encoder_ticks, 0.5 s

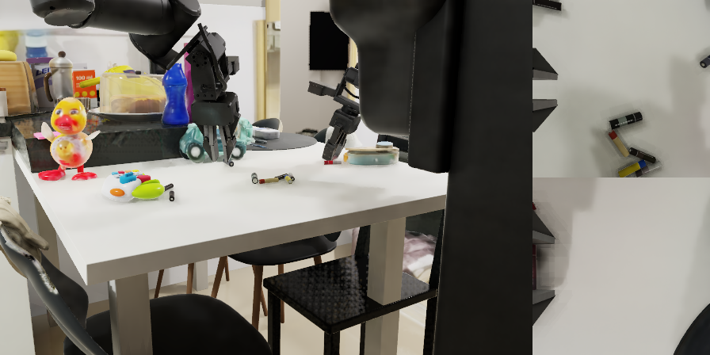R joints -50 -52 61 -98 -80 62 -18, 466 -225 18, 32 19 -93, 53 -85 0, 44. L joints -62 66 -77 -129 109 59 42, 321 168 83, 25 -22 -94, -67 -74 0, 19. Camera -587 600 272, 84 -50 -23, -51 -86 0
1475,1454,2741,934,1135,2758,1847,44,1341,2803,1174,579,3283,2722,2530,19

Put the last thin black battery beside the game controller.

1461,1434,2720,904,1086,2787,1817,59,1414,2682,1177,583,2850,2684,2173,19
